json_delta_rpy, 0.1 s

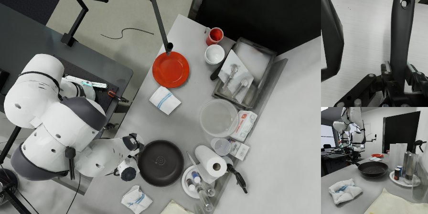R 370 -203 66, -25 -5 -97, -16 99 -1, 26. Camera 454 127 1080, -2 3 -100, 89 46 0

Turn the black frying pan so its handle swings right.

{"arm": {"grip": 0.00}}
